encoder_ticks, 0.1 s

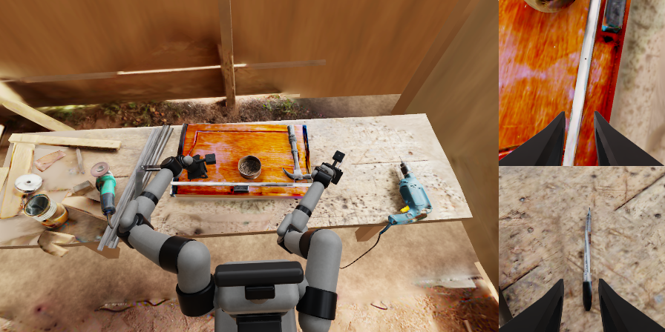R joints -10 -20 38 -93 -22 49 1, 554 -401 71, 57 -44 -70, -60 -80 1, 32. L joints -47 47 -47 -82 7 16 -65, 528 198 136, 7 -43 -90, -99 -11 -2, 27. Camera -109 20 1234, 52 -2 -85, -5 -100 -1
1935,1820,2479,986,1796,2610,2055,32,1519,2581,1512,1116,2129,2234,1314,27

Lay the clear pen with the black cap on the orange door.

1930,1820,2489,997,1803,2596,2062,32,1519,2589,1516,1121,2138,2229,1299,28
